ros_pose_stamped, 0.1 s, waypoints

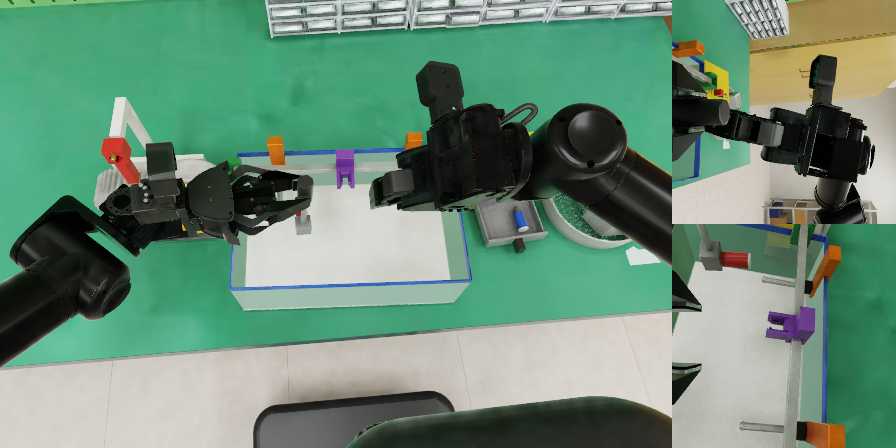R 473 -53 227, 24 36 -90, 7 -93 -36, 40. L 464 75 287, 11 -99 -8, -99 -10 -6, 20. Camera 151 58 862, 41 -4 -91, -10 -99 0
right_pose: {position: {x: 0.4729, y: -0.0526, z: 0.2271}, orientation: {x: -0.975, y: -0.013, z: -0.126, w: 0.185}}
right_gripper: {position: 0.0401}
left_pose: {position: {x: 0.4642, y: 0.0755, z: 0.2866}, orientation: {x: 0.532, y: -0.507, z: 0.518, w: 0.438}}
left_gripper: {position: 0.0200}

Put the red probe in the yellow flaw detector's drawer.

right_pose: {position: {x: 0.4731, y: -0.0526, z: 0.2273}, orientation: {x: -0.975, y: -0.014, z: -0.126, w: 0.185}}
right_gripper: {position: 0.0404}
left_pose: {position: {x: 0.4621, y: 0.0610, z: 0.2853}, orientation: {x: 0.511, y: -0.477, z: 0.541, w: 0.468}}
left_gripper: {position: 0.0000}
